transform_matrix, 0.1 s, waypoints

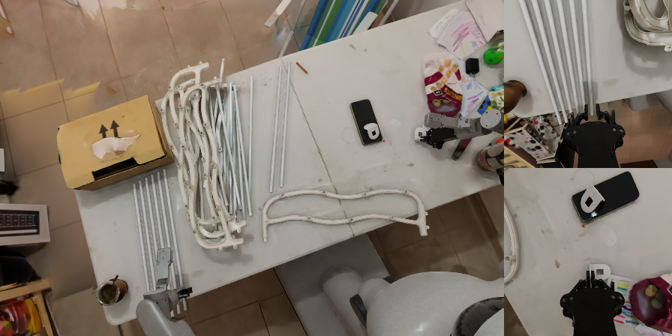R 376 -453 46, 24 33 -91, 81 -58 0, 2. L 312 556 65, 0 0 -100, -29 -96 0, 19. Camera 366 258 1231, 17 -9 -98, -46 -89 0
right matrix: 0.531 0.813 0.238 0.376 0.743 -0.582 0.331 -0.453 0.408 0.001 -0.913 0.046; gripper: 0.002
left matrix: 0.956 -0.292 0.003 0.312 -0.292 -0.956 -0.003 0.556 0.004 0.002 -1.000 0.065; gripper: 0.019

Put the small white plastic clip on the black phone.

right matrix: 0.531 0.813 0.238 0.375 0.744 -0.582 0.329 -0.456 0.406 0.003 -0.914 0.073; gripper: 0.000
left matrix: 0.959 -0.283 0.005 0.312 -0.283 -0.959 -0.001 0.556 0.005 0.000 -1.000 0.065; gripper: 0.018
